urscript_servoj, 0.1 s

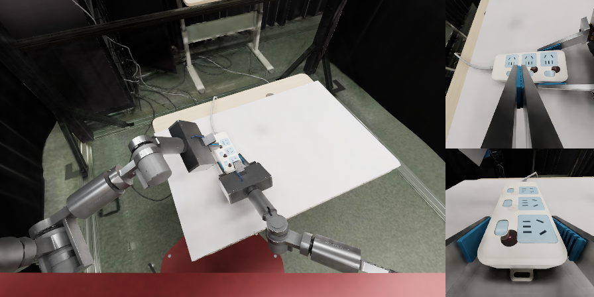R joints 111 -94 17 59 -53 -38 -90, 428 -27 16, 83 36 -43, 40 -92 0, 74. L joints -106 -95 146 -94 -3 65 8, 449 25 85, 46 -50 -73, -86 -45 -23, 0. Torso joints 48. Base. Camera 62 0 687, 53 0 -85, 0 -100 0
servoj([1.9390, -1.6343, 0.3054, 1.0260, -0.9303, -0.6620, -1.5717]) # right
rq_move(0) # right
servoj([-1.8489, -1.6529, 2.5447, -1.6461, -0.0451, 1.1286, 0.1416]) # left
rq_move(255) # left
set_torso([0.048])
set_base([0.000, 0.000, 0.0000])

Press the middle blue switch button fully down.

servoj([1.9345, -1.6238, 0.3079, 1.0695, -0.8992, -0.6727, -1.6216]) # right
servoj([-1.8330, -1.5925, 2.5429, -1.7735, -0.0660, 1.1965, 0.1404]) # left
set_base([0.000, 0.000, 0.0002])
